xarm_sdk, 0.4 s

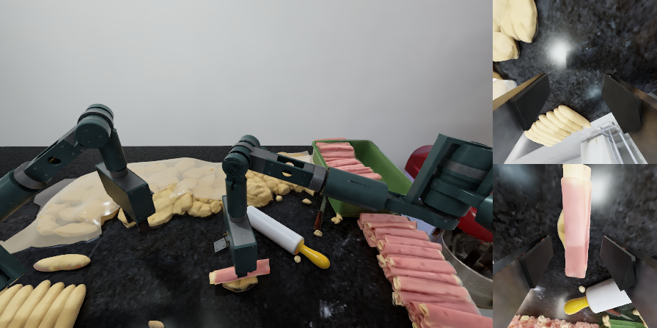R 446 24 84, 0 0 -100, 97 25 0, 53. L 503 279 153, 0 1 -100, -64 -77 -1, 56. Base. Camera 100 0 601, 83 1 -55, 1 -100 0
right.set_servo_cartesian([445.9, 23.7, 84.4, 180.0, 0.3, 104.3])
right.set_gripper_position(559)
left.set_servo_cartesian([503.0, 279.1, 152.7, -179.6, 0.3, -39.5])
left.set_gripper_position(595)
base.move(0.0, 0.0, 0.0)

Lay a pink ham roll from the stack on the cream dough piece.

right.set_servo_cartesian([446.5, 24.3, 95.8, 179.9, 0.2, 104.3])
right.set_gripper_position(560)
left.set_servo_cartesian([503.0, 278.9, 152.7, -179.6, 0.3, -39.5])
